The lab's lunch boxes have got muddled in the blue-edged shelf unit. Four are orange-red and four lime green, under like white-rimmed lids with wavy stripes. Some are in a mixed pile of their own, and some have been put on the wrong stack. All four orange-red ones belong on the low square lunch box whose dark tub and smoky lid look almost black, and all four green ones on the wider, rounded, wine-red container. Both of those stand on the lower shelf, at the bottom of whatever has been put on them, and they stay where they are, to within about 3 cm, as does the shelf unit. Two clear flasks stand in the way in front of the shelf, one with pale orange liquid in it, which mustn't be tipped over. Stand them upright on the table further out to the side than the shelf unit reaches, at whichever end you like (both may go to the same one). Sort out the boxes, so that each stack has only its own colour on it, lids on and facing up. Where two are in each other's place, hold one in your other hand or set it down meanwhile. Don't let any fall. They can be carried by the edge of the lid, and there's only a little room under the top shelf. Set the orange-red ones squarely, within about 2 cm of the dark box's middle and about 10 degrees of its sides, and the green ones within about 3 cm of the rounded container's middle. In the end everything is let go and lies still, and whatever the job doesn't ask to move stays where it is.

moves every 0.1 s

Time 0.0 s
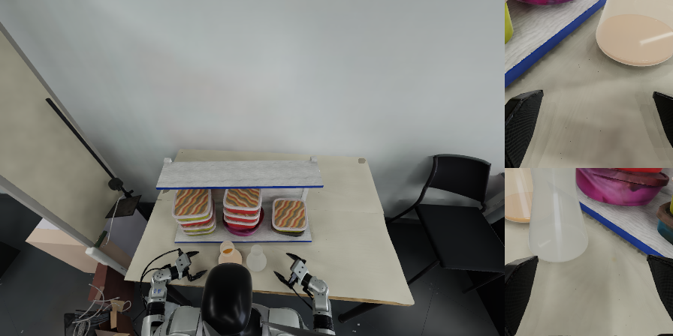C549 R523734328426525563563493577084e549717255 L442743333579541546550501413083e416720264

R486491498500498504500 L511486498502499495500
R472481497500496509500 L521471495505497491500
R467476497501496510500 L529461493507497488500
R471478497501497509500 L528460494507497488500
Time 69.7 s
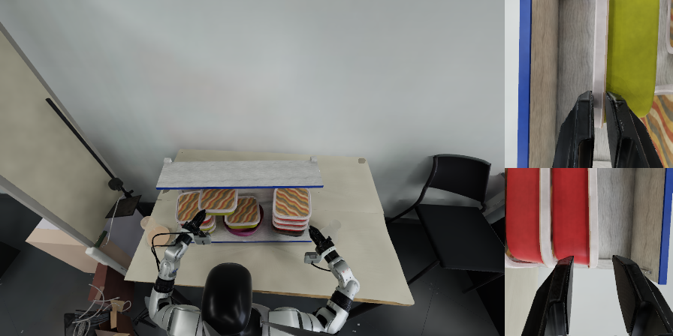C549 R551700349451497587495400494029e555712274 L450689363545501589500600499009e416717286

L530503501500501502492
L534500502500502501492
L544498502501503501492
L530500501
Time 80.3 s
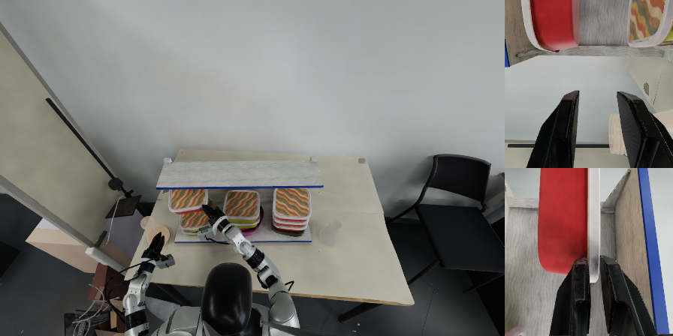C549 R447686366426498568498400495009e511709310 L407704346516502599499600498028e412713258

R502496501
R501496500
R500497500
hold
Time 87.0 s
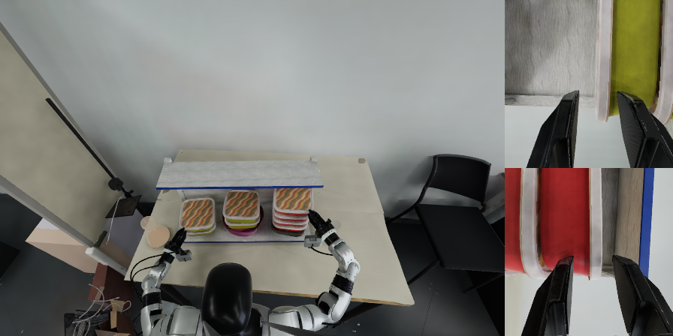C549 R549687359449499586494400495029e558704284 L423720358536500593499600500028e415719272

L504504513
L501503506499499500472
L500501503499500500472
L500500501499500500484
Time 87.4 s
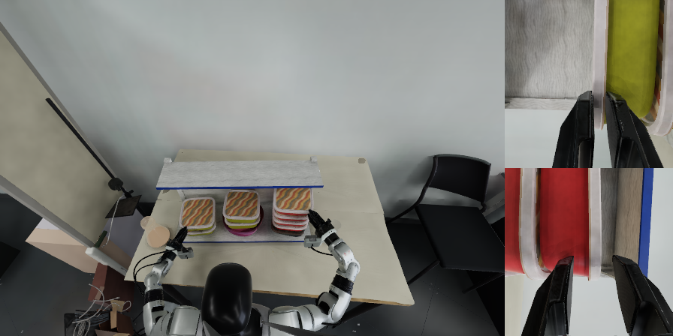C549 R549686359449498586494400495029e558704284 L424721361536501593499600499009e415719275

L500500501500500501492
L500500501500500500492
L500500501500500500492
L499486501
L499471501499499499492
L498458500498499498492
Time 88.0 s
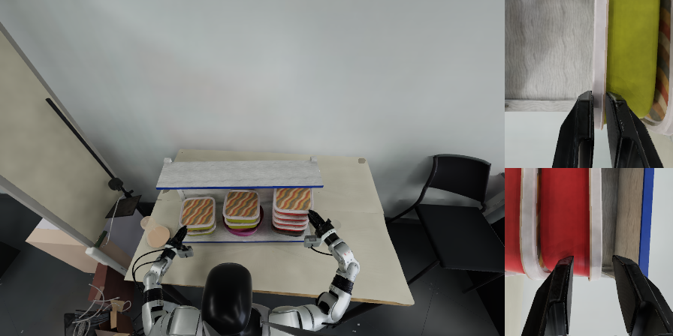C549 R549687359449498586494400495029e558704284 L424719361535506593498600495009e414718275

L498450499500499497492
L498445499501500497492
L499461499
L499461499501500498492
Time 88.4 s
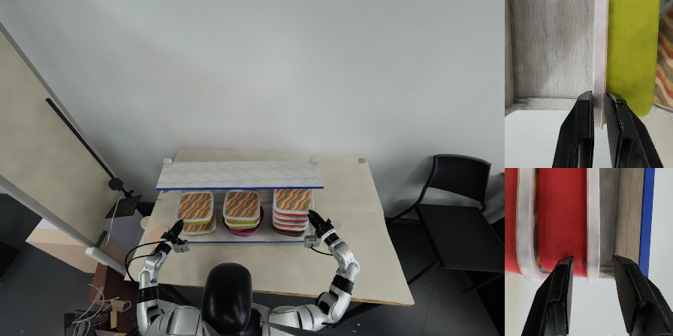C549 R549687359449498586494400495029e558704284 L424706361535509593499600491009e412715275

L498460499
L498457499502500499492
L498461498502500498492
L498473499
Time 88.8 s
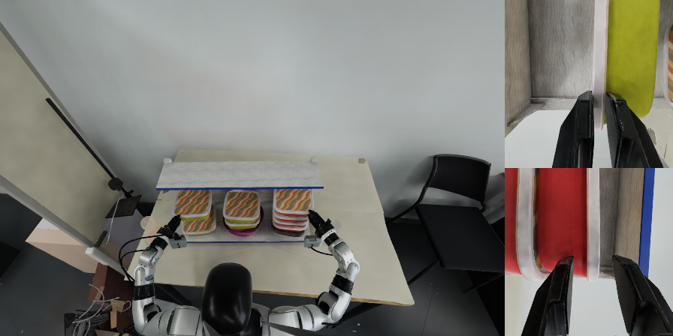C549 R549687359449498586494400495029e558704284 L423696361535511593499599489009e409711277

L499476499
L499478499502500498492
L500477499
L499479499502500499492
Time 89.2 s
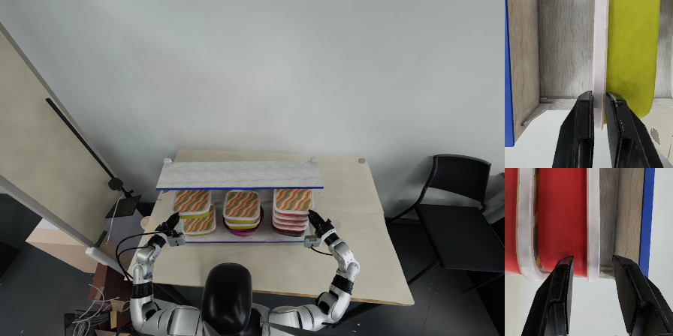C549 R549687359449498586494400495029e558704284 L424691361535512593499599487009e408709278

L499481499
L499482499
L499482499502500499492
L499482499
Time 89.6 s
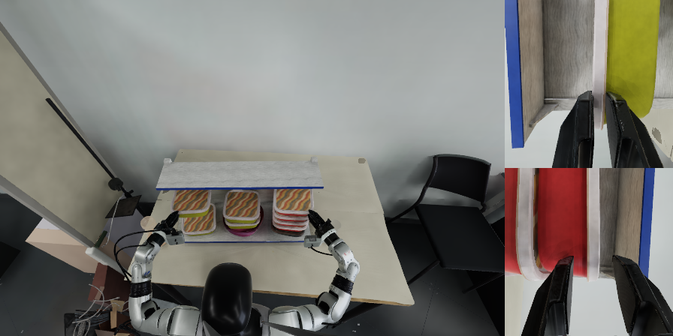C549 R549687359449498586494400495029e558704284 L424688361536514592499599486009e408708279

L499484499
L499488499503500499492
L499490499503500499492
L499490499503500499492
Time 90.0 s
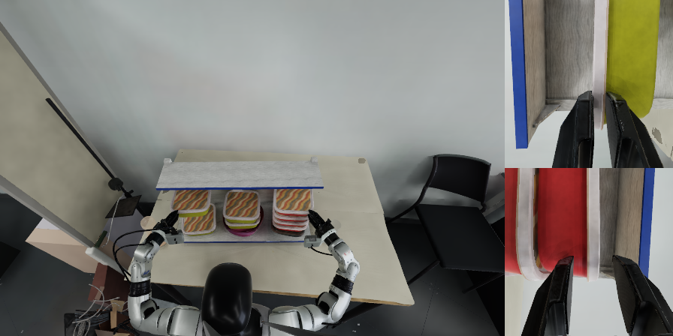C549 R549687359449498586494400495029e558704284 L424688361536515592499599485009e407707279

L499490499504500499492
L498489500504500499492
L499491500503500499492
L499495500
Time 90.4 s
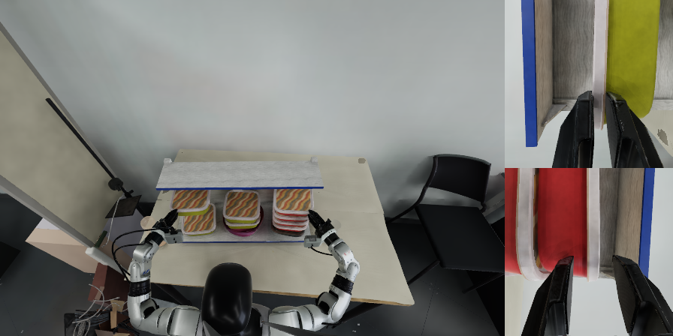C549 R549687359449498586494400495029e558704284 L424685361536512593499599487009e407706280

hold
hold
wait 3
L514502502500501501492
L529504504499502501492
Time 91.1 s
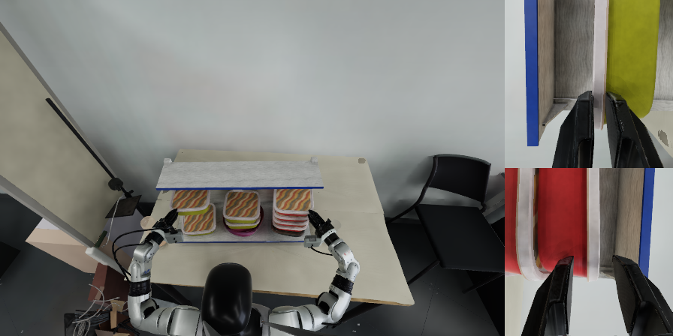C549 R549687359449498586494400495029e558704284 L425685361536511593501599488009e407707280

L530504504499502502492
L532505503499503502492
L535505504499503502492
L543505504499504502492
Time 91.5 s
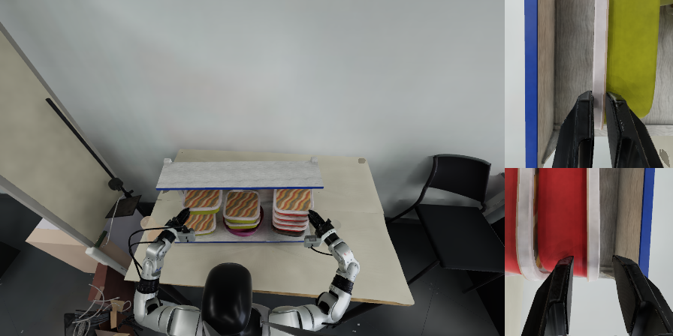C549 R549687359449498586494400495029e558704284 L435685362540511591500599488009e409708283

L532505503499503502492
L531506503498503502492
L535504504499503502492
L543502504500504502492
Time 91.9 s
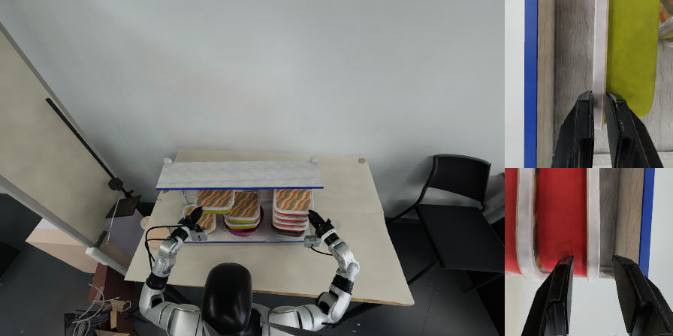C549 R549687359449498586494400495029e558704284 L449684363544511589499599488009e411709289

L532504503500503503492
L531504503500503503492
L535502503501503502492
L543499502502504501492
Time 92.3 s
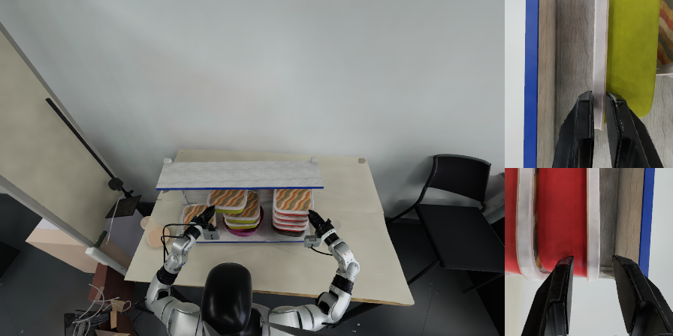C549 R549687359449498586494400495029e558704284 L459684364548511587498599489009e415710294

L533501501501503502492
R504498493 L525510501500502502492
R507498487 L520515501501502502492
R508496484501499501500 L520515501
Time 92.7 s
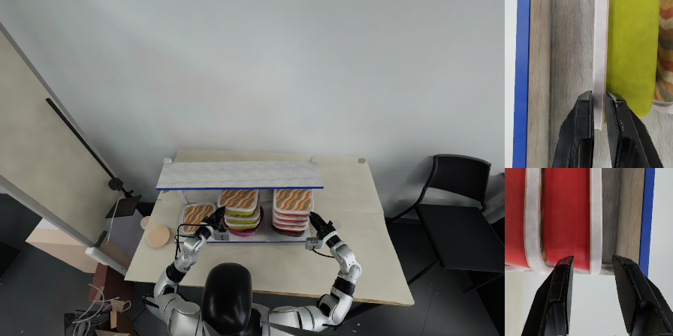C549 R550687357449499586494400495029e559704282 L470687364551511585497599489009e419712298

R506494487 L516511501
R506496489 L509509501501501501492
R507500490 L503506500
R507500491 L501504500500500501492
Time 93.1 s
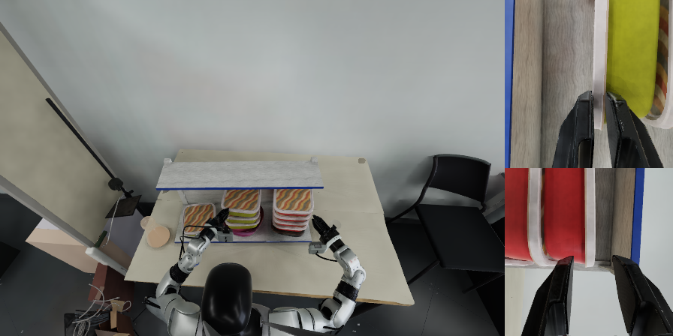C549 R552686353448498586494400494029e559704279 L472690365552511585496599489009e421713298

R506500492 L501503499
R506500492 L500502500
R506501492499501500500 L500503499
R506500492 L501502499500500500492
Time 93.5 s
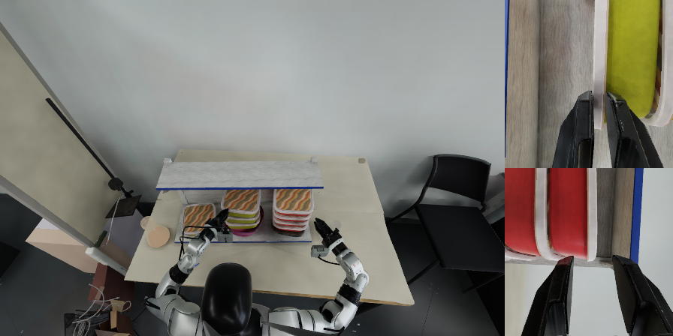C549 R554687351449498586494400494029e560704277 L472692365552512585496599488009e420713298

R504499495
R502498497
L502501499
L502501499
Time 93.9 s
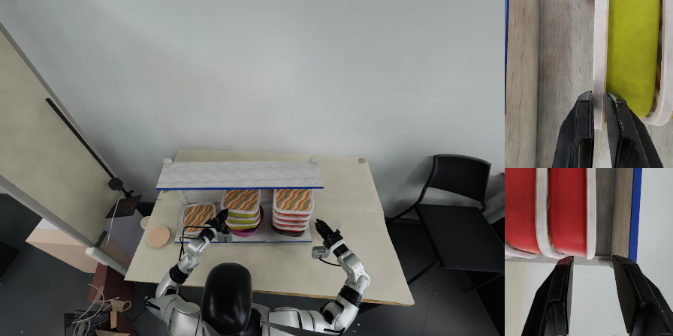C549 R554687350449498586494400494029e560704277 L472692365551512585497599488009e420714297

L502501499
hold
hold
hold
